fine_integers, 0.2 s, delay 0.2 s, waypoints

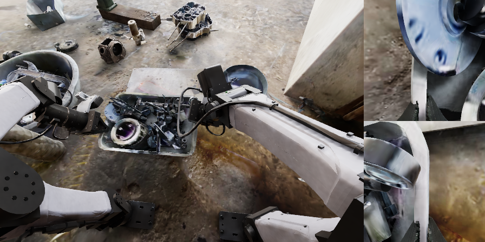R 323 -10 86, 32 34 -88, -1 -93 -37, 7. L 251 310 86, 19 -32 -93, 2 -95 33, 7. Camera 58 -7 557, 46 9 -88, 10 -99 -5
32315,-1050,8640,-27356,992,-4529,724,25125,31021,8608,27993,714,2627,721

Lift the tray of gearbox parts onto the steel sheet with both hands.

34422,-1176,9895,-27080,694,-5448,0,26082,30506,9278,27375,952,3041,0
